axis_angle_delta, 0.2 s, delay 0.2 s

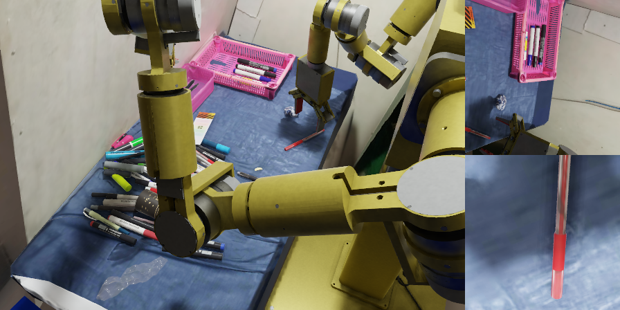R 293 -125 57, -2 -7 -100, -87 50 -1, 81. L 530 135 409, 28 -74 -61, 11 -61 79, 82. Camera 119 747 865, 29 -61 -74, -91 -43 0

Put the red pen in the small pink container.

right position: -1.4 0.0 0.0; rotation: 0.28 0.65 -0.71 1.1; gripper: 8.3
left position: 0.0 0.0 0.0; gripper: 8.3
